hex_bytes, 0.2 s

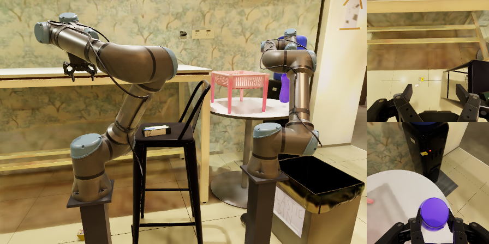R 783 118 1793, 27 82 50, 89 -1 -46, 49. L -509 120 1199, -8 88 47, 98 -1 20, 87. Camera 1160, 0 28 96, 100 1 0

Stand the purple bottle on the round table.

78C7F48BB800800800E9080080080080080080000A
